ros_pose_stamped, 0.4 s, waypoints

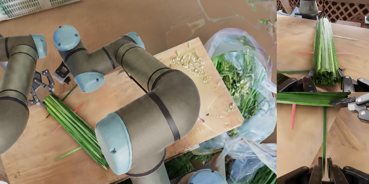R 533 -48 15, 0 0 -100, 88 47 0, 11. L 490 86 20, -77 -33 -54, -40 92 0, 46. Camera -16 -32 1353, 30 -13 -95, -39 -92 0
right_pose: {position: {x: 0.5328, y: -0.0481, z: 0.0152}, orientation: {x: -0.512, y: -0.859, z: 0.001, w: 0.001}}
right_gripper: {position: 0.0114}
left_pose: {position: {x: 0.4899, y: 0.0865, z: 0.0198}, orientation: {x: 0.180, y: -0.859, z: 0.096, w: 0.470}}
left_gripper: {position: 0.0462}

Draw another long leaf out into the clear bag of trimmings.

right_pose: {position: {x: 0.5318, y: -0.0482, z: 0.0111}, orientation: {x: -0.513, y: -0.858, z: 0.001, w: 0.002}}
left_pose: {position: {x: 0.4898, y: 0.0864, z: 0.0198}, orientation: {x: 0.180, y: -0.859, z: 0.096, w: 0.469}}
left_gripper: {position: 0.0420}
